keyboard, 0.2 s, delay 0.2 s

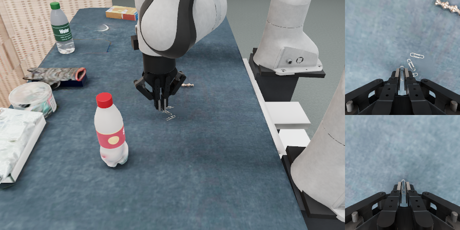R -17 415 854, 0 100 0, -42 0 91, 7. L -27 424 552, 1 100 1, 94 -1 35, 7. Camera 468, 0 64 77, 100 0 0

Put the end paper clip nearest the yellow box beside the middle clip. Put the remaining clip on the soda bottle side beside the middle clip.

R> d1 s16 x6 L> f1 z15
